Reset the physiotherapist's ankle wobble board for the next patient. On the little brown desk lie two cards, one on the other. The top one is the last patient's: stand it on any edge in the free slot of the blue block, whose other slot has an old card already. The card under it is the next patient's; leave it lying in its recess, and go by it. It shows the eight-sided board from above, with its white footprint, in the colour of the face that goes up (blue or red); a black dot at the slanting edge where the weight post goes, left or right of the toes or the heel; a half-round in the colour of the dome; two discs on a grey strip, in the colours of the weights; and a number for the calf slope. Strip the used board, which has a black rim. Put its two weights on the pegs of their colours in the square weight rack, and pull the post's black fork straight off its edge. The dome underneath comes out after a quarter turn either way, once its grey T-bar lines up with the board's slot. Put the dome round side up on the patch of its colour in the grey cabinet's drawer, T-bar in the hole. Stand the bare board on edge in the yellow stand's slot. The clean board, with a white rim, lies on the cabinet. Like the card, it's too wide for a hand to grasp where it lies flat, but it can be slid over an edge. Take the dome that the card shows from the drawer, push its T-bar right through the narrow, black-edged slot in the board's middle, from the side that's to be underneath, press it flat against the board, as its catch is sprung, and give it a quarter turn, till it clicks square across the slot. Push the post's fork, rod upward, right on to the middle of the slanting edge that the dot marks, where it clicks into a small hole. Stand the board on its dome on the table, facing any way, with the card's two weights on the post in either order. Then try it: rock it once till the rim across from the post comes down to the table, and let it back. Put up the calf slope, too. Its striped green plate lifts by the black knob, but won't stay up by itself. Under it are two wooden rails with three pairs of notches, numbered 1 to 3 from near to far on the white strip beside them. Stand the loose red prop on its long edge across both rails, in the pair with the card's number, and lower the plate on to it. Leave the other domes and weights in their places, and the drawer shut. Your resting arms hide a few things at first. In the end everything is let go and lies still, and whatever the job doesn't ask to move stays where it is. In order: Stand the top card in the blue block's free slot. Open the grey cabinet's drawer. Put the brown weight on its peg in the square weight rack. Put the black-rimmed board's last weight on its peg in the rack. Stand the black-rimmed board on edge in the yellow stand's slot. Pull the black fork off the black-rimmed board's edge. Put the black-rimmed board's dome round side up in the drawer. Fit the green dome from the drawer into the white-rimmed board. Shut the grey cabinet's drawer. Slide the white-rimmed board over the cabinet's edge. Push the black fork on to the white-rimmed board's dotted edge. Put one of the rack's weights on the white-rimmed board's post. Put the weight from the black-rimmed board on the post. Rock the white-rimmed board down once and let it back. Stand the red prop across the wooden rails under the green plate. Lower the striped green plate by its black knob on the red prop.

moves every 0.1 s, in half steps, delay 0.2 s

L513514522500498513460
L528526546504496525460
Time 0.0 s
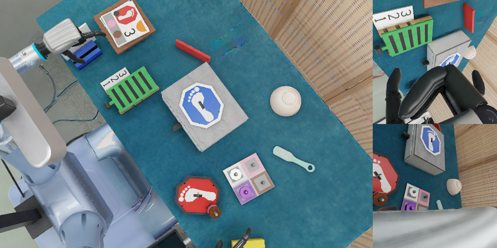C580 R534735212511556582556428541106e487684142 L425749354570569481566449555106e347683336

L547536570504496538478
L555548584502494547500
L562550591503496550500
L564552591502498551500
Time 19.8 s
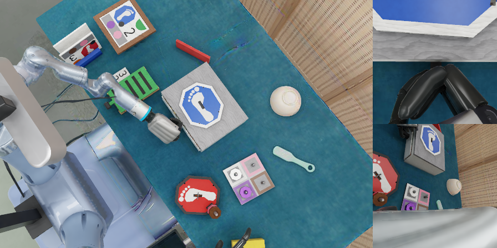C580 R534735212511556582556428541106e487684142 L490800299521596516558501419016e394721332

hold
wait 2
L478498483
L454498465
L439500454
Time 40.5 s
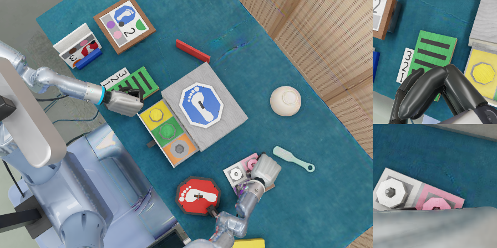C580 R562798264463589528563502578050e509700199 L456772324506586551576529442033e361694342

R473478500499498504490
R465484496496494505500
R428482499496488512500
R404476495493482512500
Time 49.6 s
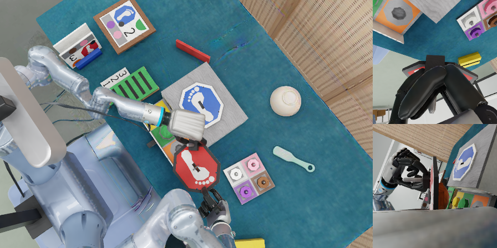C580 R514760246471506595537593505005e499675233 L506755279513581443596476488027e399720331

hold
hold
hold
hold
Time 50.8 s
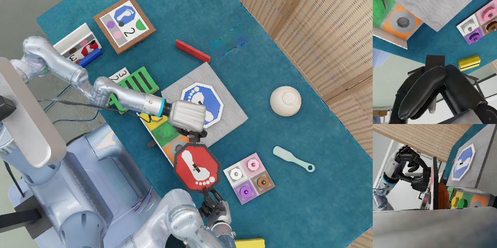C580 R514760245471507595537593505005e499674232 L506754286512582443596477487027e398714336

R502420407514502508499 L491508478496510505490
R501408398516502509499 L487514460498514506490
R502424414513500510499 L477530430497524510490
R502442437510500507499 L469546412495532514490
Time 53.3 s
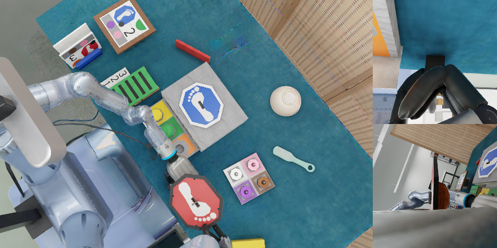C580 R513739221469492595529594517005e509668210 L489800247455574450574500433027e428714314

hold
hold
hold
hold
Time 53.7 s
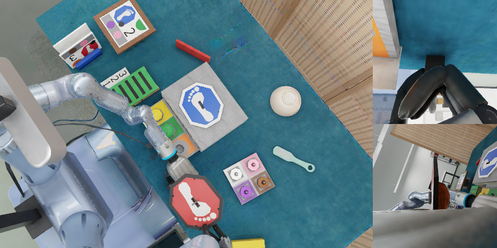C580 R513739221469492595529594517005e509668210 L489800247455574450574499433027e428715313

R496498509504518518499 L500500500500500500522
R494496518508534536499 L500500500500500500522
R488498523510544553499 L500500500500500500514
R485496526513548562499 L500500500500500500505
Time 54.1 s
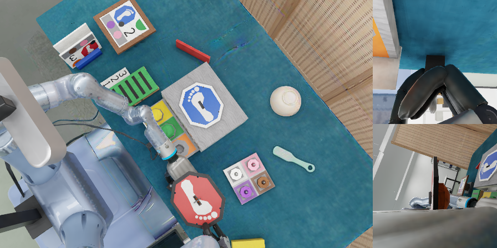C580 R513738223479488597522596517005e510670209 L489800247455574450574499433033e428715313

R483496530515546566499 L505472506
R484494531515542566499 L510442513
R484494531517538568499e506520469 L516430519
R484494531517536570499e506516465 L516432519
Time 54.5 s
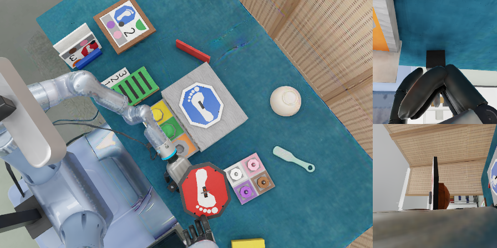C580 R511737229520479596485596524005e511676205 L489797247455574450574499433038e429712315

R487492530519532572499 L511448516503498500536
R486490532520528573499 L508464513503494500536
R484492531521522576499e501530468 L502478517502486504519
R486492532522520577499e500526463 L502484521501478506505
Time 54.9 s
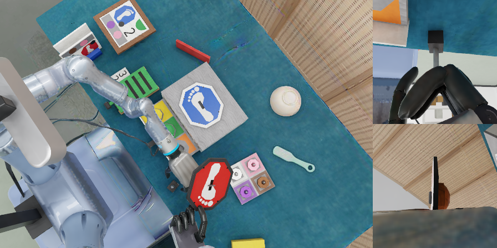C580 R509736235553489584448574542005e512681200 L491785249455574450575500433062e429703322

R490490530523516572499 L503484540502458507500
R487490530524514575499 L500480550503442510500
R487492530525508576499 L496478565499428512500
R489492532528504576499e492542467 L497478570496420509500
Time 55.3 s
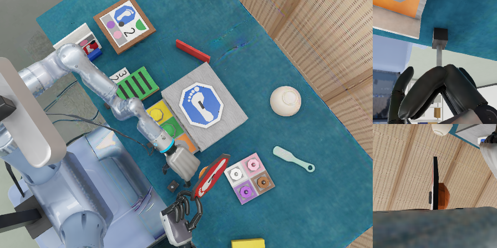C580 R507735242564512576425530559005e512688195 L491781254464573442587504451070e422704328

R489490532528500573499e492540461 L494478571492418504500
R493488530527500570499 L494476568490418500500e417590460
R493490522524498555499 L498468566486420495500e440574447
R494494518519496542499 L500460560486424489500
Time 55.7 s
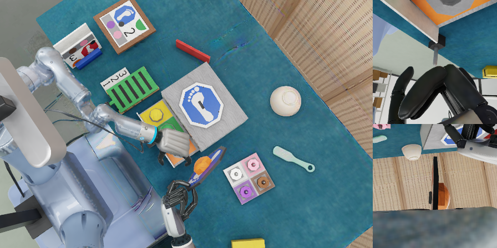C580 R504733248552533579424475561005e510697191 L490776267497569427600508503070e402721329

R498496509510498520499 L508434539480432487500
R499498502505500504499 L518410519476440485500e534532438
Re498496466 L530386497478454483500e591492468
Re497494458 L533380482482468487500
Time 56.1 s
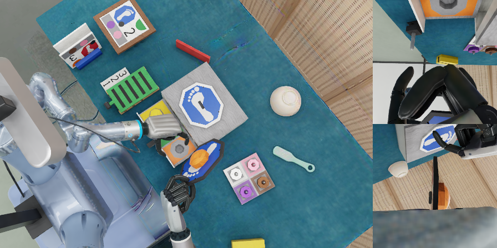C580 R503732251542536583432452555005e509703189 L491766277540557429585505552070e396733316

R505500496 L536378472482476487500
R504500498 L534384471481478488500e618440466
L525408476484484491500
Re494494461 L519434484490490493500
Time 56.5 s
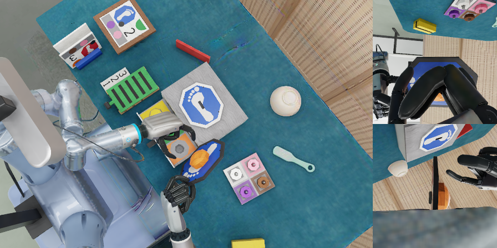C580 R503732251542536583432451555005e508702185 L498742274563542434570507571070e416728309

Re496494462 L509470494495494496500e529474492
R507498498 L504490495e515482504
hold
hold
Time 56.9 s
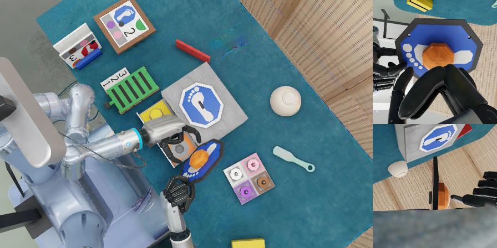C580 R503732251542536583432452555005e508702181 L501730271569534436565509575070e427722305

hold
hold
hold
hold
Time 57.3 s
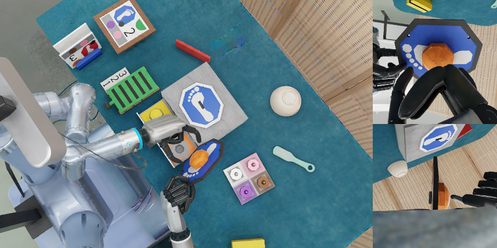C580 R503732251542536583432452555005e508702181 L502730271569534436566509575070e428721305

L513510490503498500500
L527518478504496498500
L528520469e521482488
L524518471e521476498
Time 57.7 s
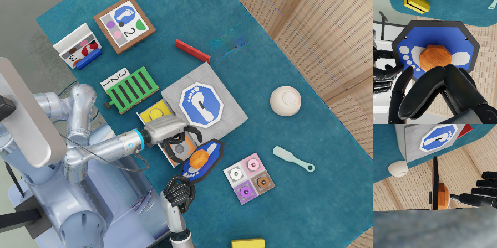C580 R503732251542536583432452555005e508702180 L503732271570535438564508576070e429720304

L514510485503502500463
L506502492501502498463
L501500498498502499482
L501498498498502499484
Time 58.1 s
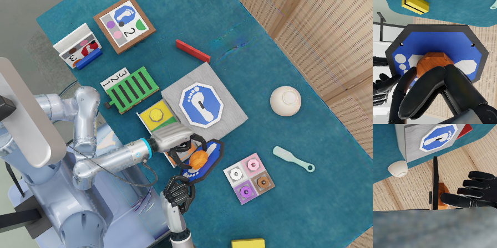C580 R503732251542536583432452555005e508702180 L507735266570535438564507577056e432718302

L501498498500500500484
L501498498500500500484
hold
hold
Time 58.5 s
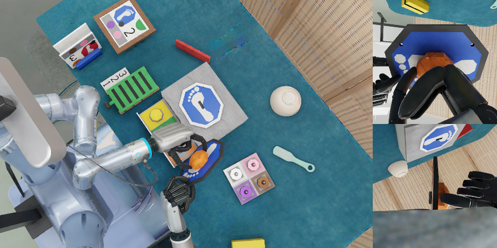C580 R503732251542536583432452555005e508702180 L507735266570535438564506576056e431718303

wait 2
L500500500512512487490
L499502502526524475490
L498502503536530469490e487470568
L498504503538530469490e495458564
L498504503541532468490
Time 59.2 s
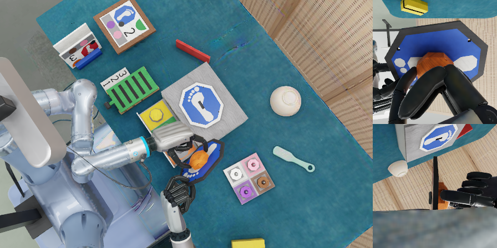C580 R503732251542536583432452555005e508702180 L507735266568534435572490569056e429717309

L500504503540530467490
L499504504540530467490
L499504504540530467490
L501504506540530467490
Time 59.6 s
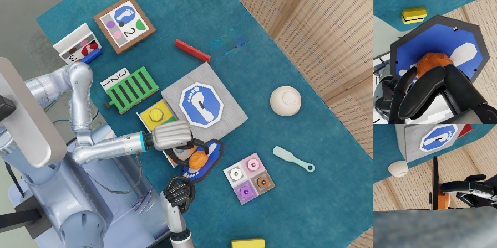C580 R503732251542536583432452555005e508702180 L507735266561536430578457546056e427710320

L501504506540528467490
L501504506540528467490
L501502506540528467490
L501502506540528467490
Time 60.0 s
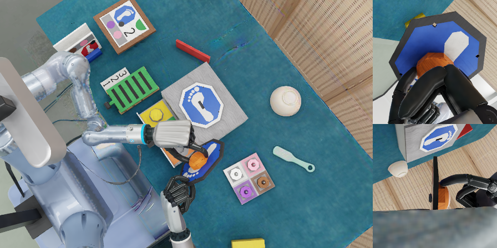C580 R503732251542536583432452555005e508702180 L507735267555541427571431515056e426706324

L501502506540530467490
L501502506536526469490
L502502504530520473490
L500502500516510485490
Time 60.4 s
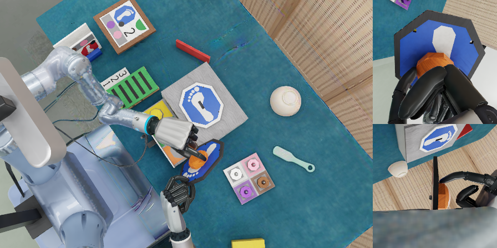C580 R503732251542536583432452555005e508702180 L508735267550547427553417482056e427704324

L498502499505504496490
hold
hold
hold
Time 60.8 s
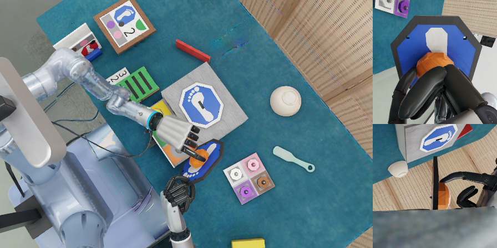C580 R503732251542536583432452555005e508702180 L508735268550550429544415471056e428705323

L497498500
L493496502
L491492506
L490492510
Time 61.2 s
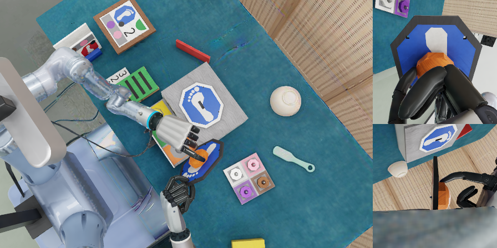C580 R503732251542536583432452555005e508702180 L508735268549550429544415471056e428704323

L494494508
L493494510
L492492511
L494492511
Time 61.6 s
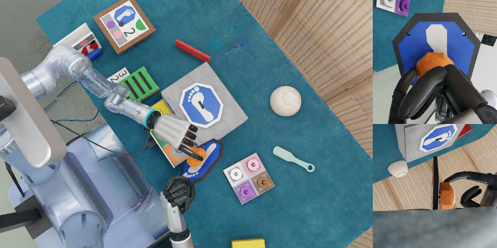C580 R503732251542536583432452555005e508702180 L506734269549550429544415470056e427703324

L498494506
L498496503
L499496502
L500496503
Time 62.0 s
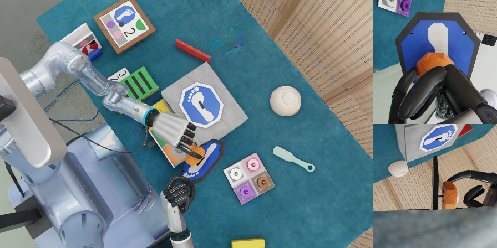C580 R503732251542536583432452555005e508702180 L505733270549551429544415470056e427702326

L500496503
L500496503
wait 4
R515498484497506498499 L492494507
R532496467494514495499 L482488514
R546498452492518494499 L482496514503500502490
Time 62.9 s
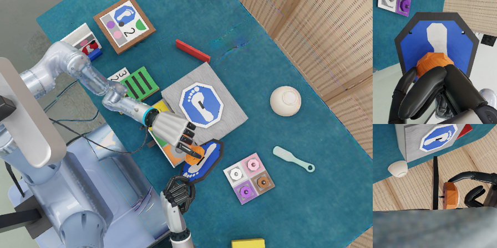C580 R504732251543536583432452556005e508701179 L505733270549550429544415470056e427701326

R551498446490518493499e486474435 L488506509506500505490
R542498454492516494499e484476435 L491522506510500510490
R536496465493514492499 L492534504512500514490
R518498483498506496499 L491560506521498526490
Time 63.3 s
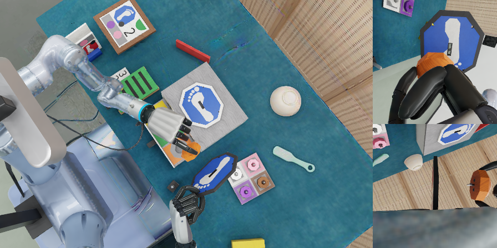C580 R512731242553538576437458565005e507697172 L502732273549553431546417469056e425698329

R506500492 L488580509530498533490
Re490500480 L483606512538498543490
Re488498476 L482620514544498548490
R505500496 L481626516546500552490
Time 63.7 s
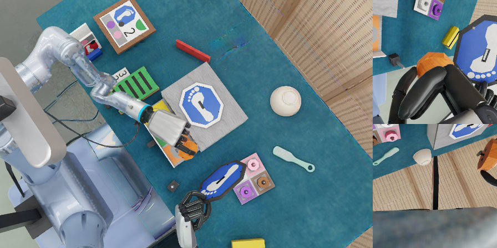C580 R515731239556538574438461568005e505695168 L500746275538572442561433457056e426691330

L481626516544500551490
L482612514541502546490e535468464
L481600508533502542490
Re490498480 L489576504524502531490
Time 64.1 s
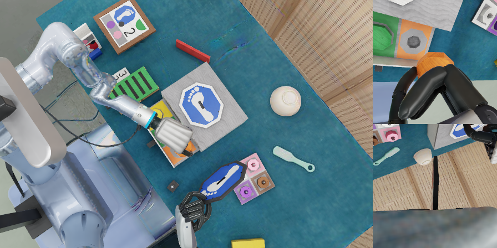C580 R515731239557538573438461568005e504695165 L496770278509595469578474443056e432682325

Re488498479 L493560502519502522490
L494554501512502511490
L496552499505502506490
L494534501
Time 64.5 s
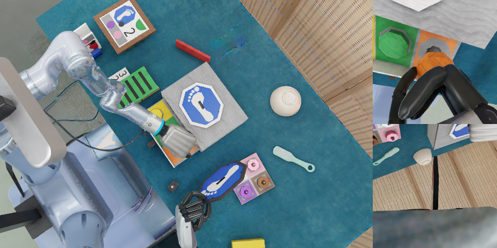C580 R515731239557538573438461568005e503695163 L495785280490598485580499440056e437680318

L494514501
hold
hold
hold
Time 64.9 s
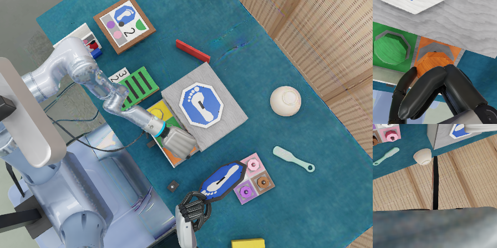C580 R515731239557538573438461568005e503695163 L494790280488598486580501440056e438684317

hold
L498508499
L498514499
L497514500
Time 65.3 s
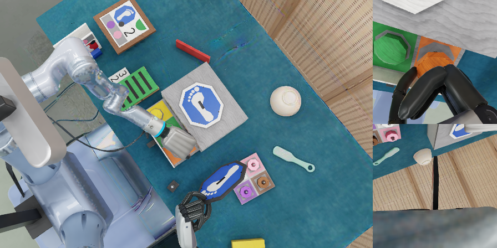C580 R515731239557538573438461568005e503695163 L494790280488598486580501440056e438684317

L499514502
L500514500
L498514499
L497514500
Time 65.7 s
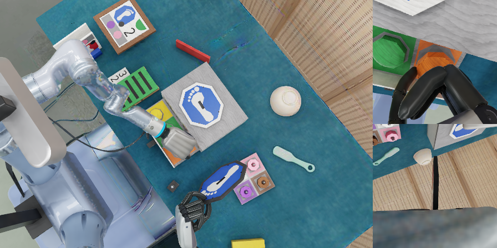C580 R515731239557538573438461568005e503695163 L494792280488598486580501440056e438686317

L499514502
L499514502
L500508500
hold
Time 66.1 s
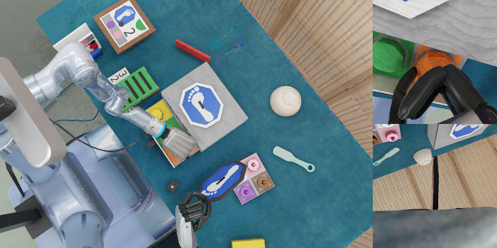C580 R515731239557538573438461568005e503695163 L494795280488598486580501440056e438689316

hold
hold
R518514473488508506499 L498502499500500500519
R535530444478514513499 L498502499500500500519
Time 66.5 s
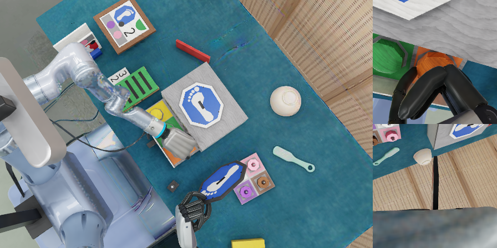C580 R515731239557538573438461568005e503695162 L494796280488598486580501440056e438690316

R554546411467522518499 L498500499500500500511
R564556395462526521499 L502498501500500500505
R570560387459530522499 L500468500
R570558387457530520499 L502438501
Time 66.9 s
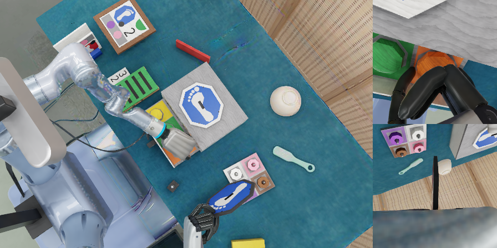C580 R523738226559555559450467580005e501688158 L494796279488598486580501440064e438689316

R568556389458530519499 L507428500
R566556392461530518499 L506434499
R553546412469524514499 L498454503
R540534433476518509499 L496466509
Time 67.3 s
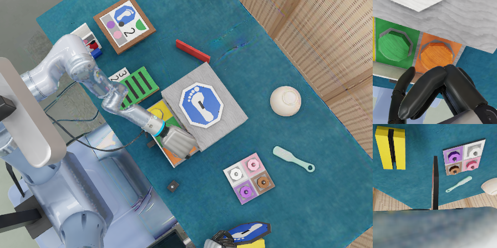C580 R535748207558575532470484594005e499679154 L494787280488598486580502440064e438681317

R527526458484512508499 L483478522500498500500
R518524473489508504499 L472484534
R508530489e496518492 L452482561500494500500
R502540497 L434474581501492498500
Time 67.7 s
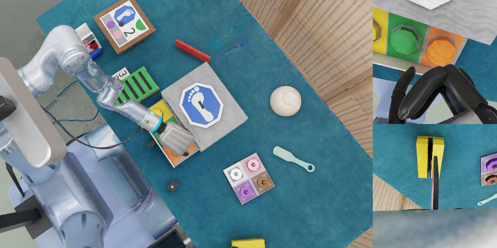C580 R544756192554584509485499599005e499676154 L491780283488598486580502440064e435673320

R501528498 L425470596501490498500
R500510500 L422470597500490500500
L424470598500492500500
L424470595501492498500e424470545
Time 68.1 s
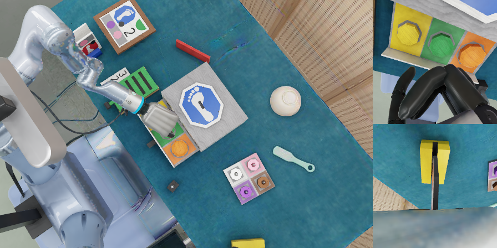C580 R545762191553584507486501599005e498679153 L478775299488598486583502444064e426668330

L439476574501494498500e438478533
L455484554
L481490526
L493496512
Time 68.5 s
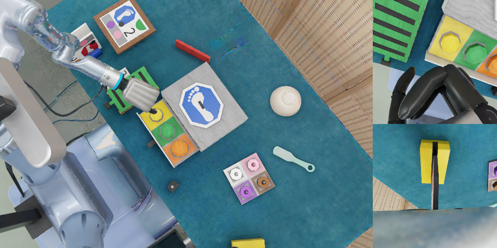C580 R545762191553584507486501599005e498679153 L464770315489598485586502448064e414662337

hold
hold
hold
hold
